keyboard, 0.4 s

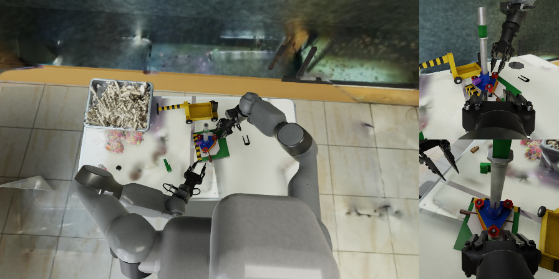R 53 1293 447, -46 86 -22, -44 -1 90, 33. L -21 1244 292, 38 43 82, 91 0 -42, 37. Camera 1388, 1 95 31, 100 -1 0

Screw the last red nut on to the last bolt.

R> d2 z9
